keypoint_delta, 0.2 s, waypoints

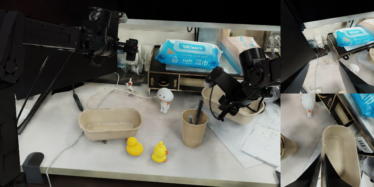R 246 524 719, -26 79 56, 66 -28 69, 6. L -61 402 856, 35 47 81, 92 -2 -38, 77. Camera 610, 0 55 83, 100 0 0

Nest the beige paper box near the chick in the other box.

R497485486503499502497502495 L490483507497505502486503498
